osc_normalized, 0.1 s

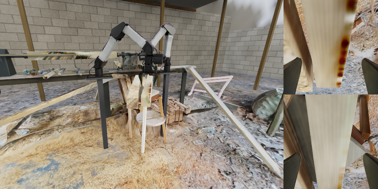R 8 -136 -19, 12 -7 -99, -48 -88 1, 87. L -282 28 -23, 7 -2 -100, -48 -88 -2, 83. Camera -1135 464 214, 86 -39 -31, -41 -91 1

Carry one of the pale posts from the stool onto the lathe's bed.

[-0.001, -0.006, -0.054, -0.005, 0.001, -0.003, -1.00, 0.001, 0.002, -0.041, -0.004, 0.003, -0.002, -0.89]
